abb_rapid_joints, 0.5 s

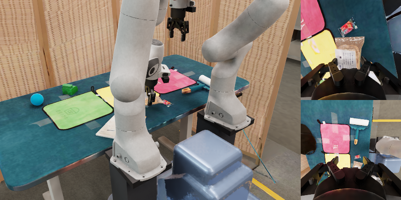R joints -1 -41 0 -154 1 112 45, 326 -252 314, -2 1 -100, -100 2 2, 85. L joints 56 -12 -104 -170 19 186 -5, 260 -10 63, 28 -6 -96, -91 31 -28, 73. Camera -690 658 692, 71 -51 -48, -59 -81 -1
T_ROB_R: MoveAbsJ [-0.9,-40.8,0.4,-153.8,0.8,112.3,44.7], vmax, fine, tool0;
T_ROB_R: g_MoveTo 84.9;
T_ROB_L: MoveAbsJ [56.1,-12.3,-104.2,-169.9,18.6,186.4,-5.2], vmax, fine, tool0;
T_ROB_L: g_MoveTo 73.5;

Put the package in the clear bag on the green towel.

T_ROB_L: MoveAbsJ [16.4,-7.6,-59.2,-171.8,22.5,181.2,-2.1], vmax, fine, tool0;
T_ROB_L: g_MoveTo 33.4;
